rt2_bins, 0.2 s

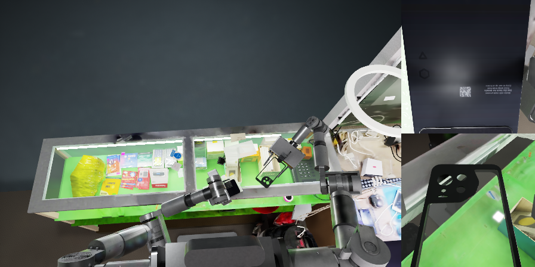R 429 -330 49, -56 61 -56, 73 68 0, 80. L 343 -74 24, 8 -19 -98, -94 -34 -1, 80. Camera 31 45 1314, 44 -2 -90, -6 -100 -1

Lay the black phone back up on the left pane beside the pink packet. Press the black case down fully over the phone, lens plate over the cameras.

0 128 127 125 128 128 128 2 127 127 129 127 128 128 0
